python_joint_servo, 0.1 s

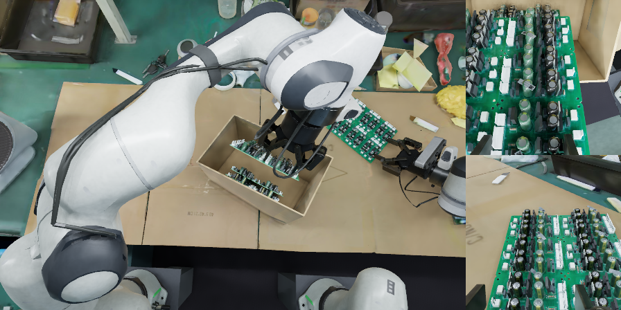R joints 78 -62 -121 -125 15 148 -118, 517 -512 51, 57 65 -50, 75 -66 -1, 78. L joints 1 28 -62 -76 11 68 -36, 346 -94 404, -37 19 -91, -44 -90 -1, 64. Camera 164 7 1073, 28 1 -96, 4 -100 0
right.servo_j([1.366, -1.075, -2.117, -2.185, 0.270, 2.587, -2.061])
right.gripper.move(0.078)
left.servo_j([0.010, 0.492, -1.090, -1.330, 0.191, 1.193, -0.620])
left.gripper.move(0.064)

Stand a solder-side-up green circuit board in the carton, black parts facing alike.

right.servo_j([1.366, -1.076, -2.117, -2.185, 0.270, 2.587, -2.061])
left.servo_j([-0.034, 0.584, -1.049, -1.317, 0.213, 1.195, -0.614])
left.gripper.move(0.023)
